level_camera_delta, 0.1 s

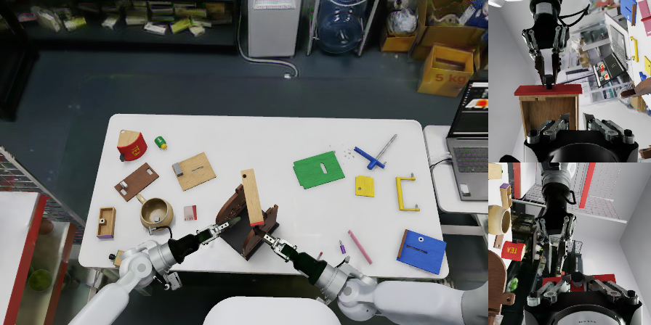R 13 1018 330, -82 -8 56, -5 -98 -20, 18. L -39 1053 374, 89 -14 43, 0 95 31, 20. Camera 1338, -2 89 46, 100 2 0

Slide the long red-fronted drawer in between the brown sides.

R500499500500500500482 L509500504499501500499
